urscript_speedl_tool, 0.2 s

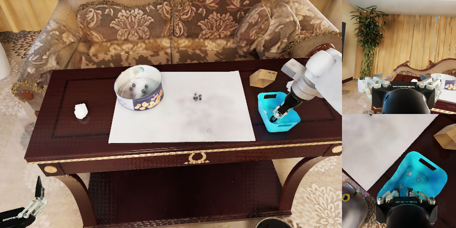R 373 745 620, -16 97 18, 74 0 67, 21. L -387 616 313, -22 -5 97, 97 -8 22, 103. Camera 765, 0 75 66, 100 0 0

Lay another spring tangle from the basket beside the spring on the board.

speedl(in_tool([-0.004, -0.001, 0.019, 0.00, 0.00, 0.00]), a=5) # right
rq_move(211) # right
speedl(in_tool([0.000, 0.000, 0.000, 0.00, 0.00, 0.00]), a=5) # left
rq_move(0) # left
